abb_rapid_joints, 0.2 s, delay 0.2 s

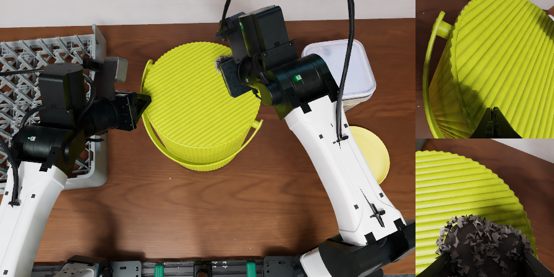R joints 23 98 106 -59 -3 -3, 411 -78 314, 57 28 -77, 44 -90 -1, 44. L joints -9 78 70 -36 32 -14, 354 104 287, 53 -61 -58, -33 -78 52, 0. Camera 66 -15 885, 32 -1 -95, -3 -100 0
T_ROB_R: MoveAbsJ [23.4,97.9,105.5,-58.6,-2.6,-2.5], vmax, fine, tool0;
T_ROB_R: g_MoveTo 44.4;
T_ROB_L: MoveAbsJ [-9.4,77.6,70.0,-36.1,32.3,-14.1], vmax, fine, tool0;
T_ROB_L: g_MoveTo 0.0;

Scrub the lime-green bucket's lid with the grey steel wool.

T_ROB_R: MoveAbsJ [30.9,98.7,106.8,-57.0,-0.3,-0.1], vmax, fine, tool0;
T_ROB_R: g_MoveTo 37.8;
T_ROB_L: MoveAbsJ [-9.5,77.0,66.9,-33.8,32.1,-14.5], vmax, fine, tool0;
